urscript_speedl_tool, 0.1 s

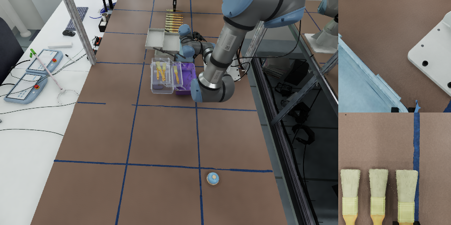R 73 975 1897, 0 100 0, 3 0 100, 21. L 208 953 1166, 33 90 29, 67 0 -75, 16. Camera 1009, 2 83 56, 100 -2 0

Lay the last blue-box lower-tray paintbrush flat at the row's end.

speedl(in_tool([0.000, 0.000, 0.000, 0.00, 0.00, 0.00]), a=5) # right
rq_move(245) # right
speedl(in_tool([0.000, 0.000, 0.000, 0.00, 0.00, 0.00]), a=5) # left
rq_move(255) # left
